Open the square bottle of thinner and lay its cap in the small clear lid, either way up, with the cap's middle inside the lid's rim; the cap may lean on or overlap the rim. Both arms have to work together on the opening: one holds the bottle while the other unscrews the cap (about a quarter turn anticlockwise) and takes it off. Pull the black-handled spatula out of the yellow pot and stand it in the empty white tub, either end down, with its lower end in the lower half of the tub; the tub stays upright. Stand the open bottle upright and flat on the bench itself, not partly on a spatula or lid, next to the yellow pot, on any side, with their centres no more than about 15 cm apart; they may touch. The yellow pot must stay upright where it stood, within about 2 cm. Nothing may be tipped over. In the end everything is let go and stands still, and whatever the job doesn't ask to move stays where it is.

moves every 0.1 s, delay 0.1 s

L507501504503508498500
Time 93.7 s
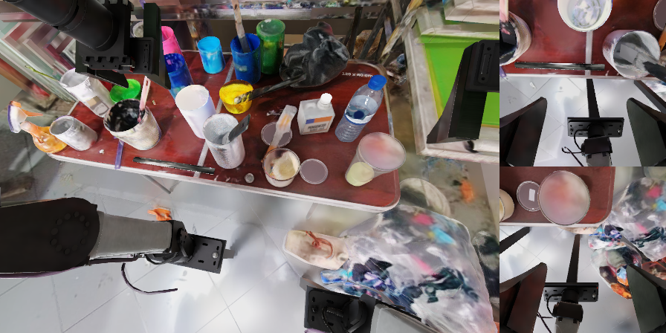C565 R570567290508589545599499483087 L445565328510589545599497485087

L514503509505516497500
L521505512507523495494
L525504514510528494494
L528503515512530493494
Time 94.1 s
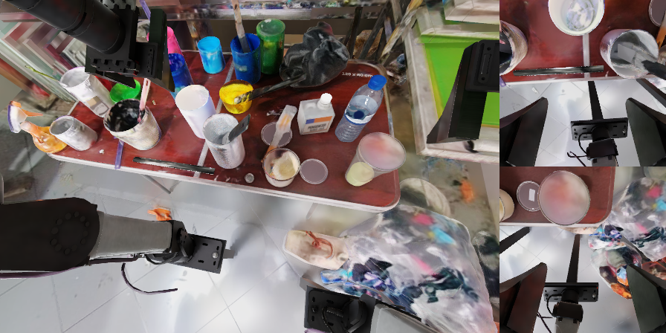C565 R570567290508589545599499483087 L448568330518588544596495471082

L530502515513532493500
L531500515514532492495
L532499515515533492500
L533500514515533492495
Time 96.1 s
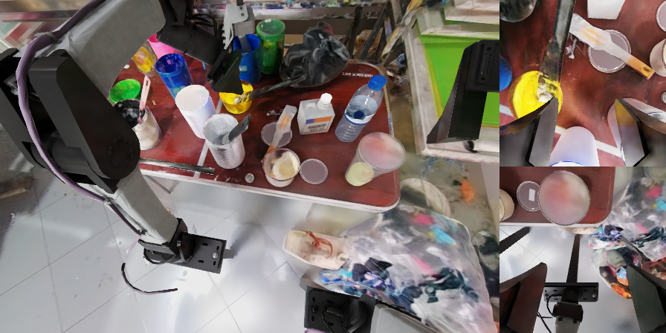C565 R570567290508589545599499483087 L492593357574566509508504400061

L542509516505521491500
L531505506503516492500
L526503502501512493500
L523500501500510494500
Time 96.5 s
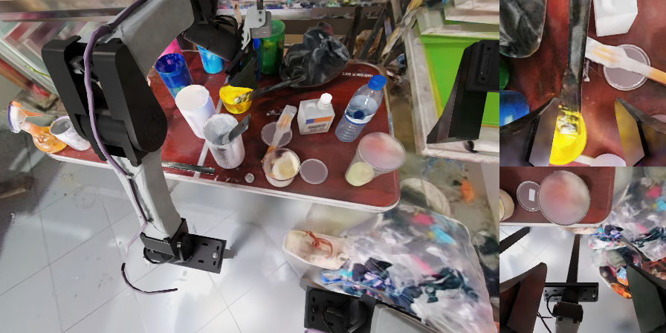C565 R570567290508589545599499483087 L499597362577564503496510401061

L524500504499509494500
L523504501497509495500
L520505497496508495500
L517503495496507496500
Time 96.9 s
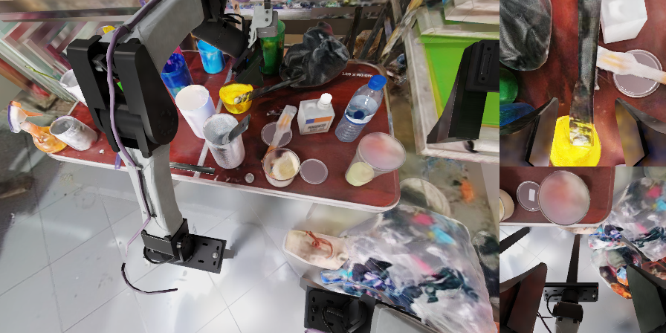C565 R570567290508589545599499483087 L504598367578563501491513401061

L516501494496506495500
L516500495496506495500
L516501495496506495500
L516502495496506496500
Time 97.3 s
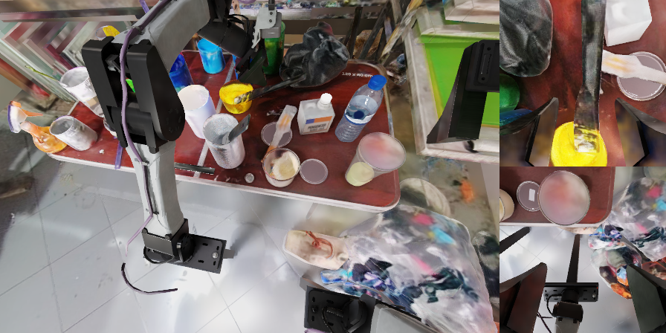C565 R570567290508589545599499483087 L506599369578563500489514402061

L514502492495506496500
L512500490495505496500
L510499489495504496500
L509498489495504496500
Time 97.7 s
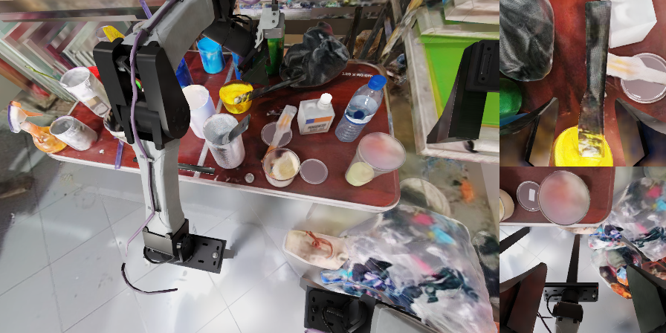C565 R570567290508589545599499483087 L507600369578563499487514402061

L509498489495504496500
L509498489495504496500
L508499491496503496500
L506500493497502497500
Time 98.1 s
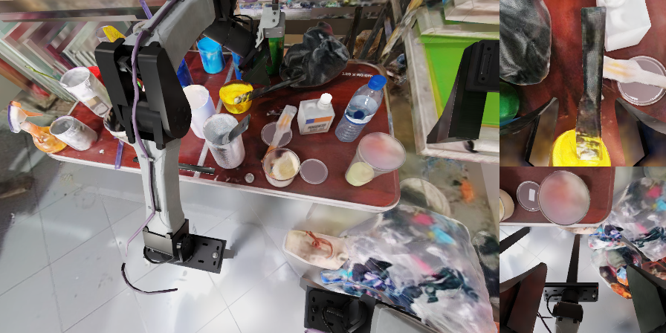C565 R570567290508589545599499483087 L509599368579561495485512402061

L503500496
L501501498
L500502499
L499502500
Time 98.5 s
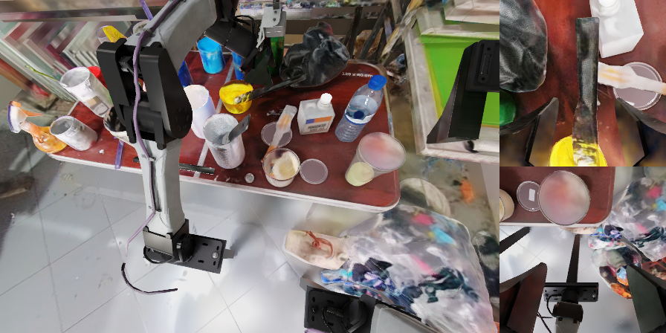C565 R570567290508589545599499483087 L510599367580559494484511402061

L499502500
L499503500
L499502500
L499503500
L499503500
L499502500
L499502500
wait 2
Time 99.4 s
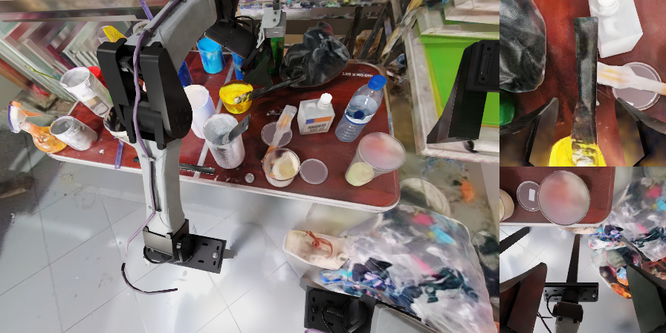C565 R570567290508589545599499483087 L510599366580559493484510402061

hold
L500499502
L500499502
L509506504
L518514505502499500500
L524521503501500500500
L526525501
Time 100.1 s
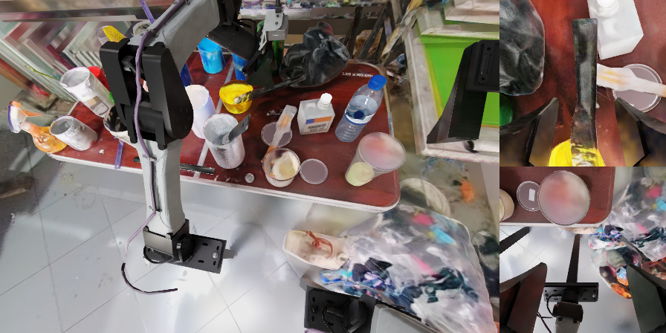C565 R570567290508589545599499483087 L513603365580559491483509402061

L522517505502499501500
L516513507
L510509509502498501500
L506509508
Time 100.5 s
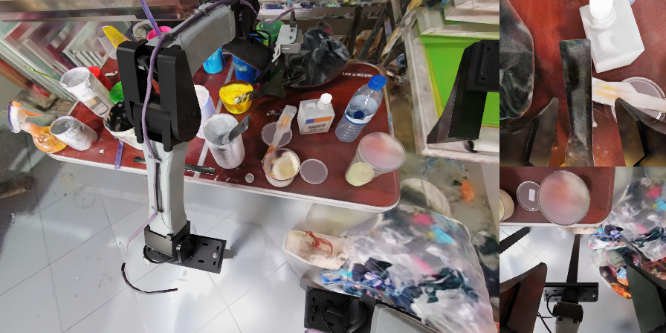C565 R570567290508589545599499483087 L520608364581558490481509402061

L503507507501498502500
L502505507501498502500
L501503506501498502500
L501502506501497502500
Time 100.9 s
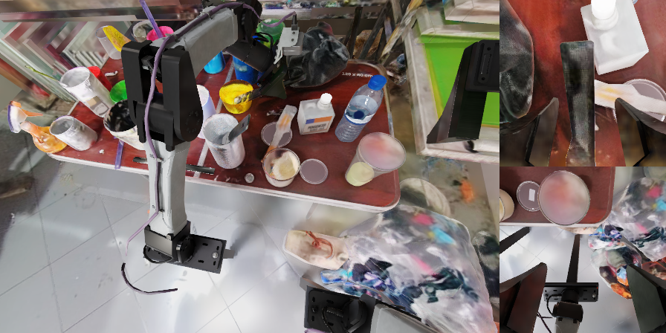C565 R570567290508589545599499483087 L520609364580558489481508402061

L501501506502497501500
L501501506502498501500
L501501505501498501460
L500499503501499501460
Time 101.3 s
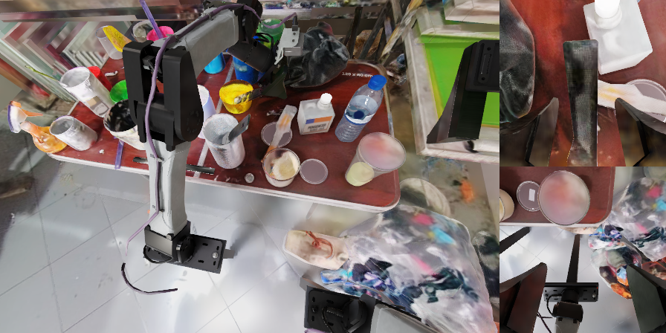C565 R570567290508589545599499483087 L520610365580559491482509402036

L500499502501499501460
L500499502501499501473
L500499502501500500474
L499498501501500500474
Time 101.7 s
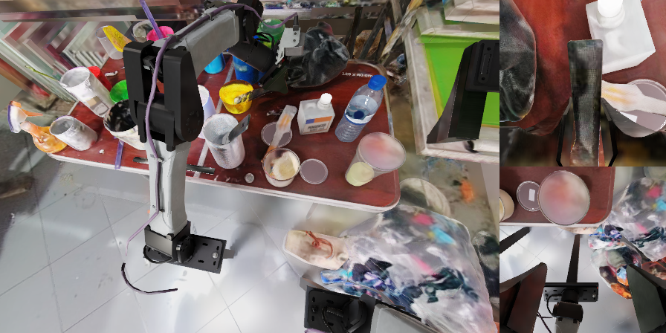C565 R570567290508589545599499483087 L520610365580560491483509402027

L501492501
L502487500
L504480500
L506474498
L507471497
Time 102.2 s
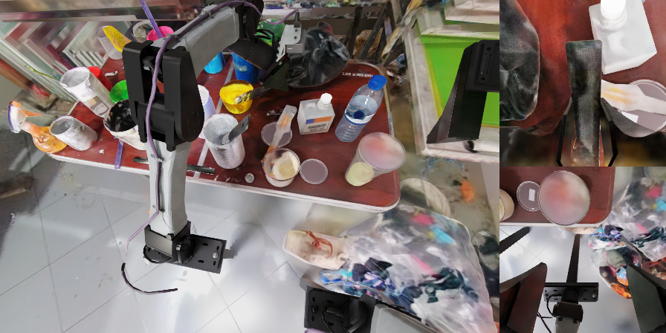C565 R570567290508589545599499483087 L522605367580559494483513402026

L506473495
L498471498494496497490
L491468503491492494490
L486464508492490491490
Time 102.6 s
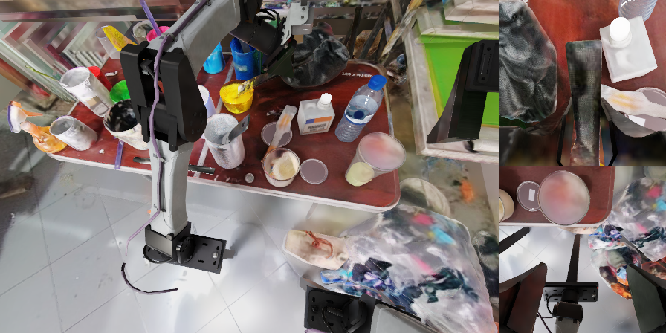C565 R570567290508589545599499483087 L524597368581558496485514402026

L484457512494490489490
L486464509496493490490
L492469505498497491490
L498479498498500493490
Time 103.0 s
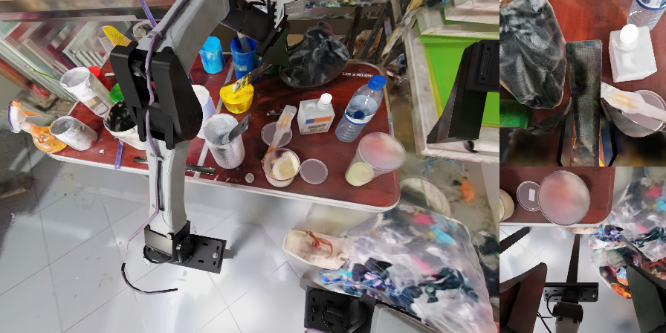C565 R570567290508589545599499483087 L519590372584554502496510401026

L500482497499501494490
L500485496499502495490
L501485496500502495490
L501487496500502496490
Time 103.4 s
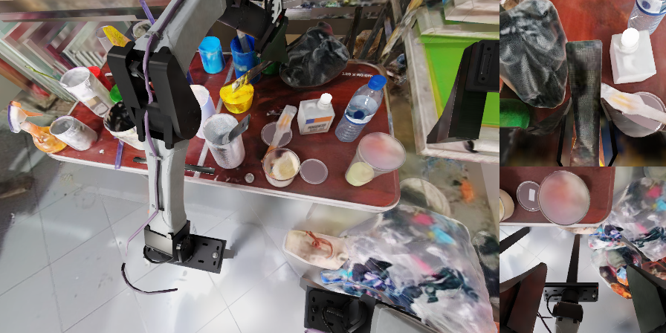C565 R570567290508589545599499483087 L520587372586552502496510401026

L500494496499501497490
L498496497
L498497498
L497498499
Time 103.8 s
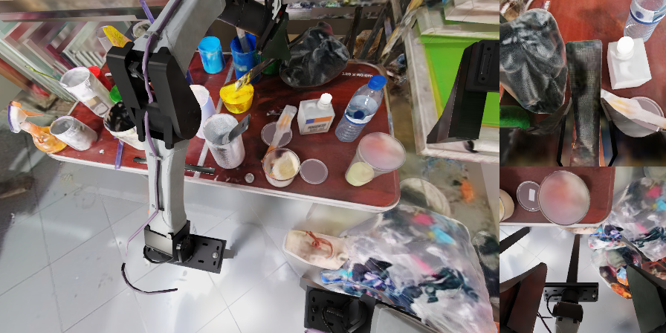C565 R570567290508589545599499483087 L520586371587549500495509401026

L497498500
L498498500
L499496500
L499496499
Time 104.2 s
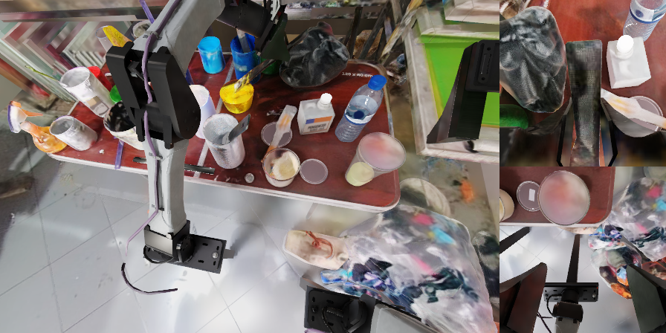C565 R570567290508589545599499483087 L520588371587550500495508400026

L500494500
L500494500
L500495501
L500498502
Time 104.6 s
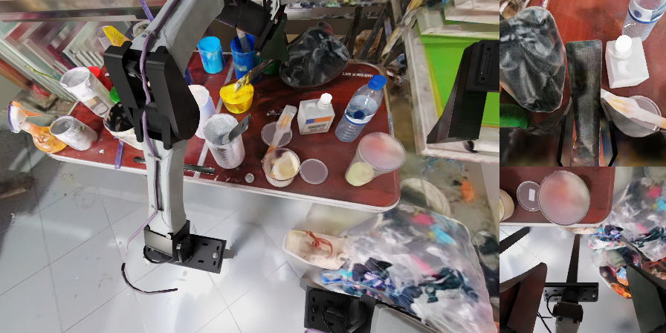C565 R570567290508589545599499483087 L520586371587550500495508400026

hold
L500501502
L500501502
L500501502
hold
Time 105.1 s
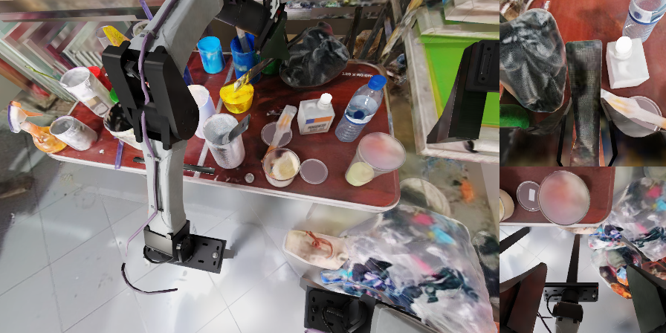C565 R570567290508589545599499483087 L520586371587549501495509401026

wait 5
L494493507501492501490
L489484512503483501490
L481474514505476500490
L477461517509472500490
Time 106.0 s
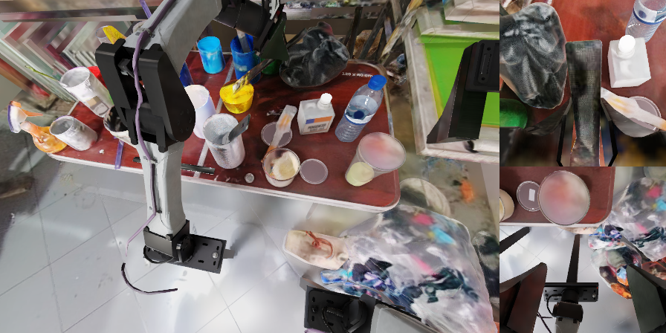C565 R570567290508589545599499483087 L517586371586551508505507400026

R493507511501501500494 L478456519512473499490
R485514522502502499494 L480461520511474499490
R480519532504504499500 L482472519509476499490
R480517537506506498493 L481479518507477499490
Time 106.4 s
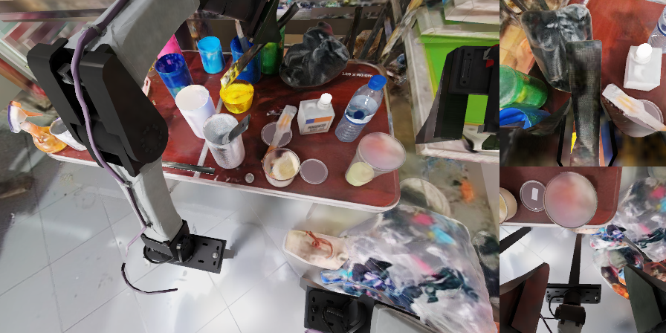C565 R564572295506589544599500486081 L511572374581547534530517406026

R484515539508509497493 L479480517507477499490
R485515541508509497500 L478477515508477499490
R485517543507509497494 L477473514509477499490
R485518544507510497494 L476471514510477499490
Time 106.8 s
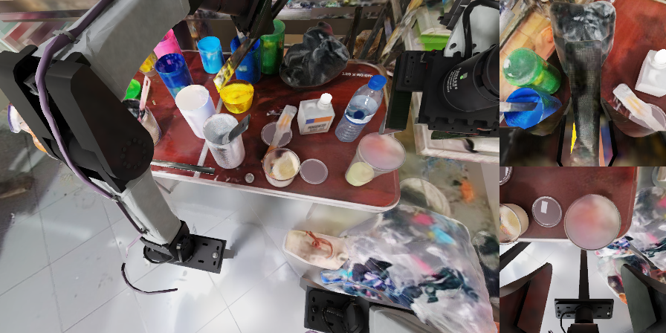C565 R557579305510587548598499482072 L505567375574545551547520414026

R484518543507510497500 L476472514510477499490
R484517542508510497494 L475474513509477499490
R485516543509511497494 L475476512509477499490
R485517544509511498500 L475477511509476499490
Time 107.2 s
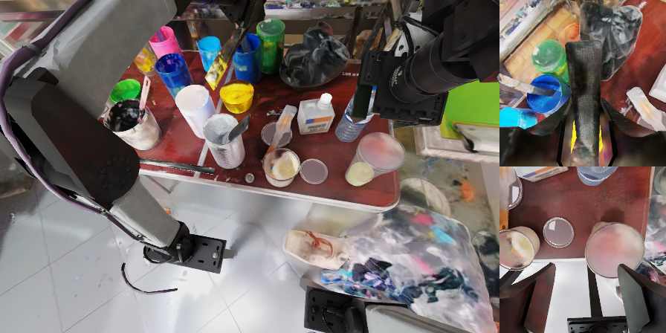C565 R551585315513586550597498477065 L499561377565541564560524424026

R486517545509511498493 L474477510510476499490
R486517546510511497493 L473476510510476499490
R487516546510511497500 L473475510511476499490
R492509534509509497500 L480479509509482499490
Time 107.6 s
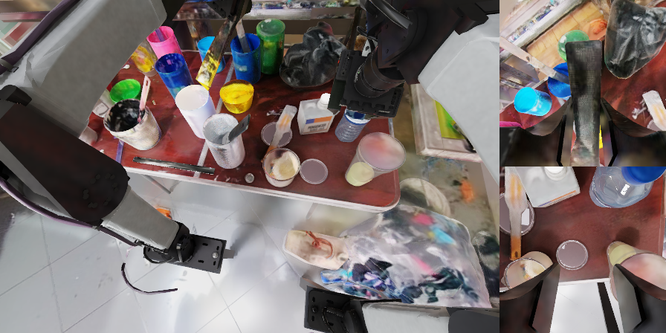C565 R545592327518583553596498471058 L491557378551538578574528438026

R496507536510510497494 L481481507509482499490
R499506541512512497494 L481481506509482499490
R498510548514513496500 L478480505510480498490
R498505540512510497500 L484480504509484498490
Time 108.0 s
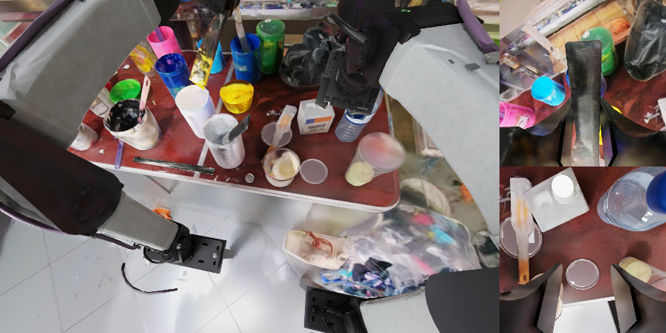C565 R543598335525580555593497463053 L485554379539534586582531451026

R498505539512509497495 L484480503510483498490
R498505540512508498495 L483480503511481498490
R498511542511508498500 L482482502511480498490
R498507533509506498500 L477480502512477498490
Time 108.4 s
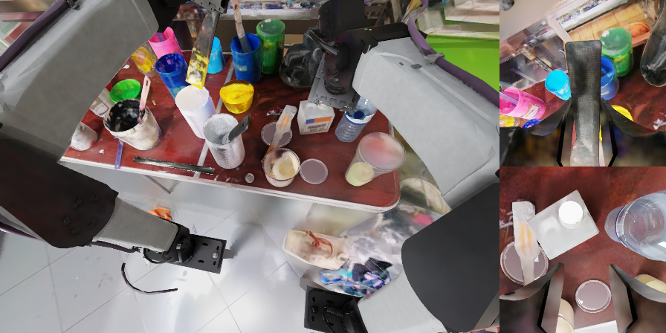C565 R542605344529577557591497458049 L481552378527530592587533464026

R499498522507505498500 L473478501513474497490
R499487516508504499500 L470477500514471497490
R499484514508503499500 L468477499515470496490
R499487513507503499500 L466478498515470496490
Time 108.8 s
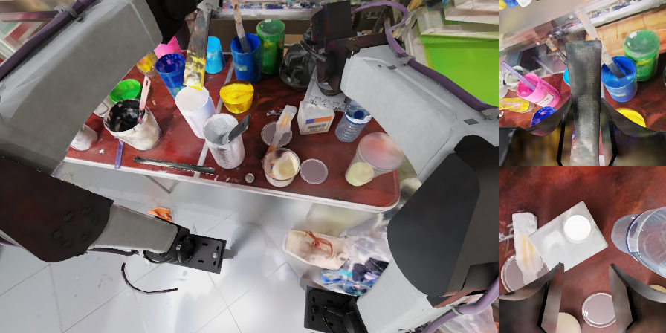C565 R542608347531576558590497456049 L474550378506522597593535486026

R499487511506502499500 L464480496515469496490
R499489509505502499500 L464481495515469496490
R500495506503501499500 L465482493515469496490
R501500503 L465483491515469495490
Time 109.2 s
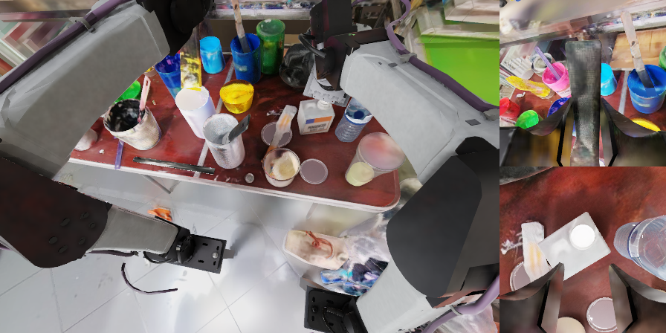C565 R542604350533572562589499454049 L463547378479512597593534516026

R501502501 L465486490515469495490
R500502500 L465490490514469495490
L465494490513470496490
L466499491512470496490
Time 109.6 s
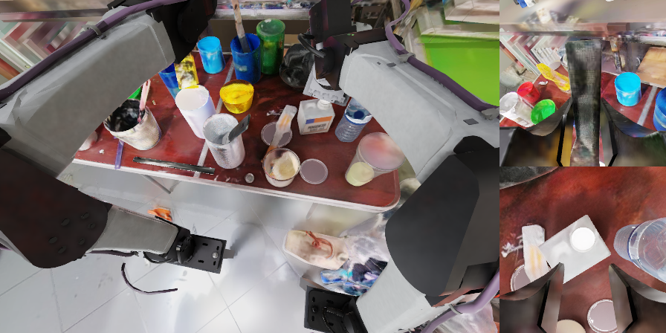C565 R542604350533572561589499454049 L454543375458502591587528540026

L466505492510470497490
L475510496506476498490
L478513496503478500490
L477513495502479500490
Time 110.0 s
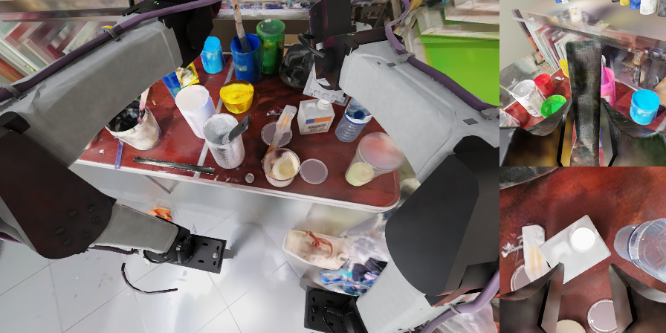C565 R542604350533572561589499454049 L448542373441495580578519559026

L476513495502480500490
L481514496500483500490
L485516499499486501490
L488517501498488501490
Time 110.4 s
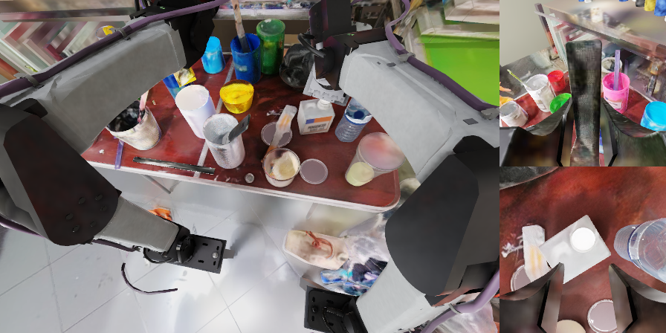C565 R542604350533572561589499454049 L442541372430492571570515570026

L489518503498489501490
L489520504498489500490
L490520504498490500490
L492518503498491500490
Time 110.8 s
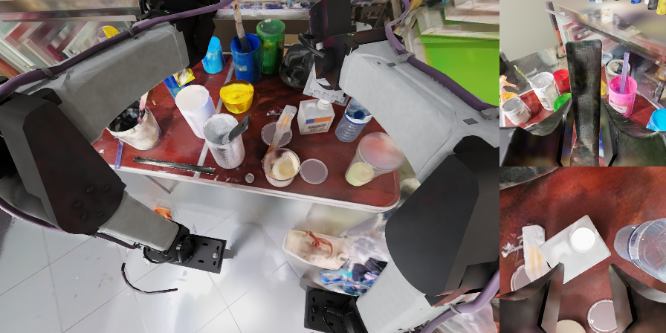C565 R542604350533572561589499454049 L440543372426491566565512575026

L495515502497493501490
L497514502496495501490
L498514502496495501490
L498515502495496501490
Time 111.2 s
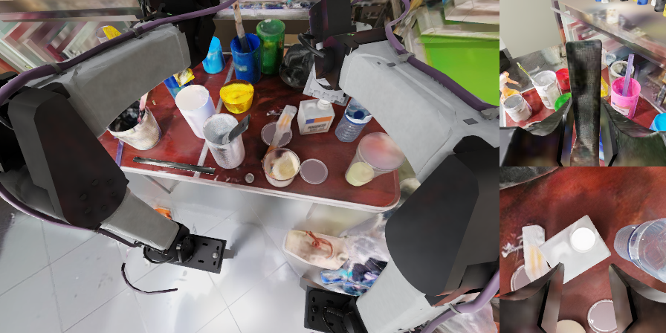C565 R542604350533572561589499454049 L438543372424491564563511577026

L498515502495496501490
L499514502495497502490
L499510501496497501490
L500505500
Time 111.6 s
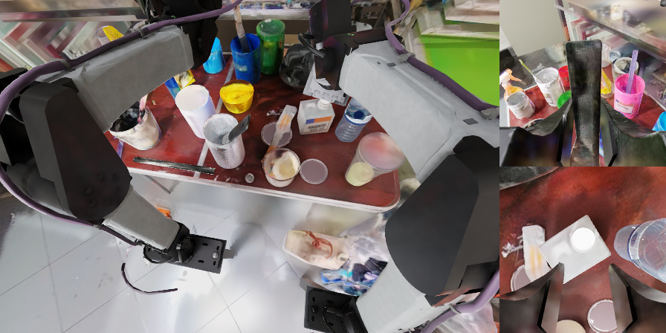C565 R542604350533572561589499454049 L438547373422492562561514578026

hold
hold
hold
hold
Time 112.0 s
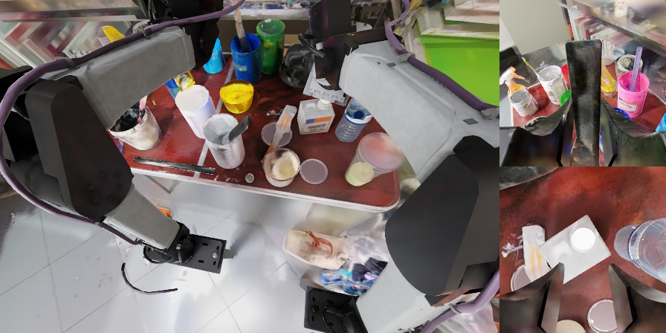C565 R542604350533572561589499454049 L438547373421493561559515579026

hold
R501505505 L501514500502501499490
R503509510 L502529499503501497490
R504512513500499500500 L503539498504501496490
R506512513 L504542498504501496490
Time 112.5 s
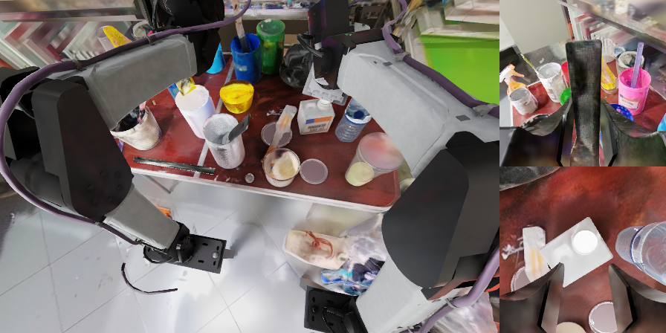C565 R542607351533573560589498454049 L438555372421494561559517579026

R506509515 L504540498504500495490
R506506518503499501500 L504542498504500495490
R508505517503499501500 L504543498503500496490
R509505515503500501500 L504545498502501496490
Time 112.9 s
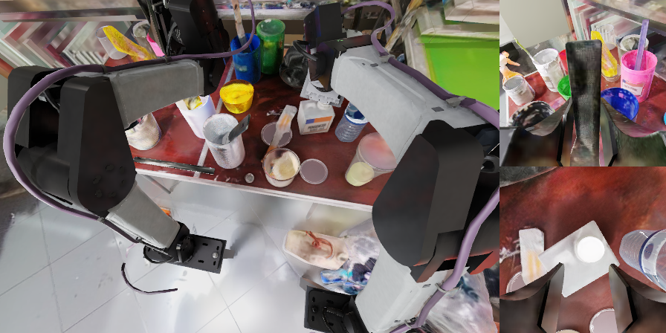C565 R542611354533573560589496455049 L438568371421496561559518579026

R509503513503500501500 L505538498502501497490
R508502512503500502500 L505532498503501497490
R508501512503500502500 L506527498504501497490
R508500510503500501500 L506523498504501497490
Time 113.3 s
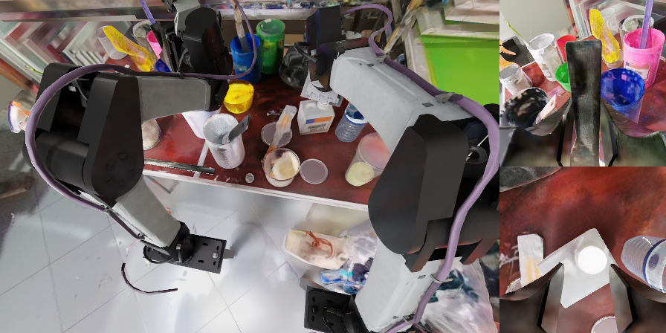C565 R543613356533573560589497455049 L437581371421498561559521578026

R507499508 L506519498503501497490
R506498507 L506513499504501497490
R506498506 L506510499503501497490
R506498506 L506508499503501497490
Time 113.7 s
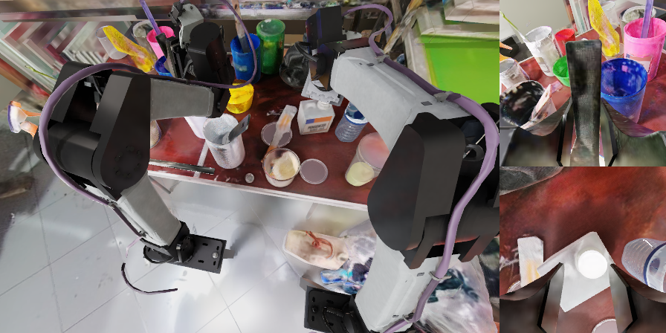C565 R543613357533573560589497455049 L437585370421499561559521578026

R506498506 L506506498503501497490
R505499505502500501460 L506506498502501498540
R503500503501500501460 L506506498502501498540
R500501502500499501467 L506505498502501498540
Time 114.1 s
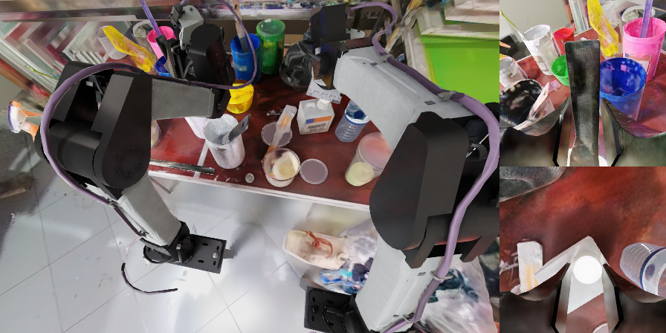C565 R545613358533572561589498455028 L438586370421499561560519578065

R499500501500499501472 L506505498502501498523
R499500501500500501472 L505504499502500499519
R499500501500500500472 L502502499501500499510
hold
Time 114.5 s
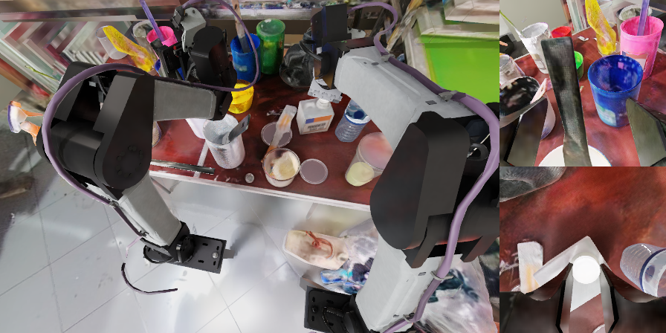C565 R545613358532572561589498455028 L439587370421499561560517578086

hold
hold
hold
hold
